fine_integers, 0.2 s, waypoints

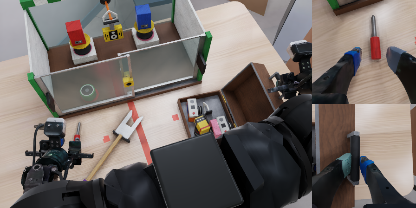R 222 -384 150, 53 -5 -85, -10 -99 0, 12. L 300 192 49, 66 -25 -70, -37 -93 -1, 33. Camera -51 66 787, 45 -16 -88, -34 -94 0
22183,-38412,15043,29901,-1521,8571,1174,29951,19226,4931,27339,-5251,11447,3306

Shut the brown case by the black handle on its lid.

22181,-38386,15066,29915,-1525,8581,0,29857,18833,4232,27279,-5415,11285,3390
